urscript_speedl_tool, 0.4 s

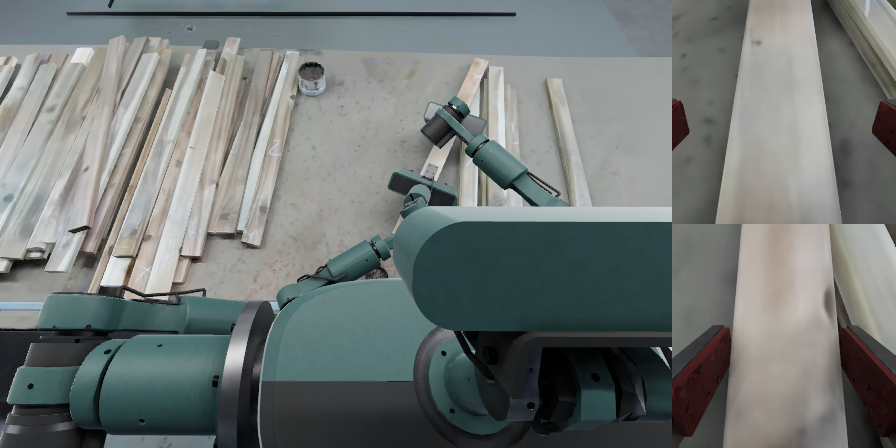R 348 716 691, 28 79 55, 89 -1 -45, 49. L 247 704 492, 36 64 68, 89 -1 -46, 86. Camera 759, 0 89 45, 100 0 0

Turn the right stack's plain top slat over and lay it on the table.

speedl(in_tool([0.000, 0.000, 0.000, 0.00, 0.00, 0.00]), a=5) # right
rq_move(238) # right
speedl(in_tool([-0.006, 0.002, 0.011, 0.00, 0.00, 0.00]), a=5) # left
rq_move(0) # left
